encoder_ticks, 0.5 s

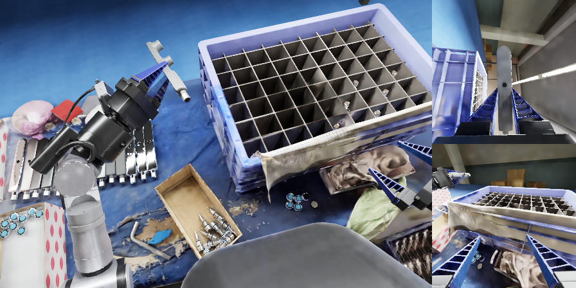R joints 74 -51 -52 -125 10 -42 -10, 250 -410 233, 89 38 -24, 39 -92 1, 103. L joints -36 14 8 -102 80 49 39, 537 26 327, 64 -75 16, 0 21 98, 29. Camera 143 15 744, 42 -11 -90, -25 -97 0
2895,1463,1455,621,2165,1571,1939,103,1643,2211,2137,882,2953,2600,2497,29

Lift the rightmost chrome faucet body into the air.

2902,1463,1436,622,2162,1565,1952,103,1641,2211,2138,882,2954,2598,2497,0
